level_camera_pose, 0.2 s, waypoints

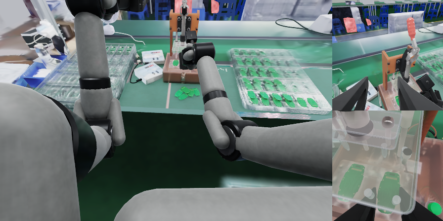R 87 391 672, -9 59 80, 99 0 11, 29. L -78 122 611, 48 17 86, 88 0 -48, 37. Base. Camera 484, -2 72 69, 100 3 0
R522598418491559580599500511029 L481530403548517586588500452037 B500500500

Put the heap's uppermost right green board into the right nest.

R522598418491559580599500511037 L481530403547517586588500452042
